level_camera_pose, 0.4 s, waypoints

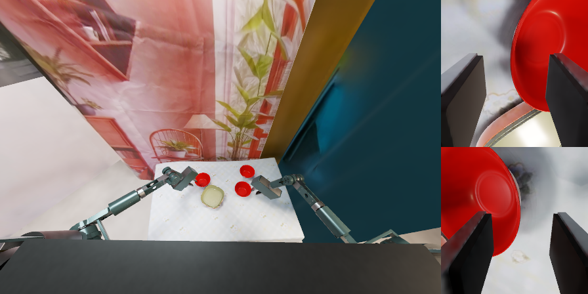R 221 852 376, -35 91 21, 79 41 -45, 30. L -186 862 441, 31 92 25, 71 -39 59, 31. Base. Camera 949, 0 75 66, 100 0 0
R555713344465591521579541455030 L454715360531592525571461559031 B500500500

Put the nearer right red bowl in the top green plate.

R551724346464591520580541455029 L454715360531592525571461559030
